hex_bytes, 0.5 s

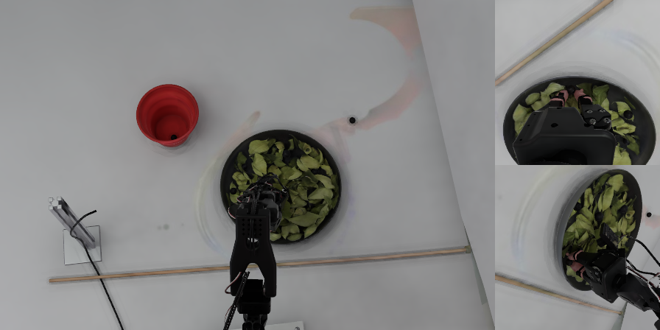R 22 1336 361, 4 100 -4, -87 6 49, 9. Camera 1358, 0 94 34, 100 0 0

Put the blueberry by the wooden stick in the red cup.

7EF7FF6F27EC7CD80BF5D
